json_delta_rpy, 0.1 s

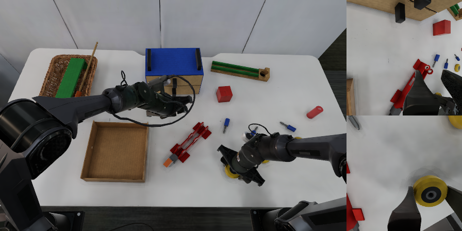R 164 -226 31, -1 -1 -100, -71 -70 1, 58. L 351 -38 118, 25 -55 -80, -1 -82 57, 40. Camera 0 10 733, 47 -4 -88, -2 -100 3

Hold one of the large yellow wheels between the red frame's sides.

{"right": {"position": {"x": 10.6, "y": 7.9, "z": 4.8}, "rotation": {"roll": 3.0, "pitch": 0.8, "yaw": -1.5}, "grip": 0.17}}
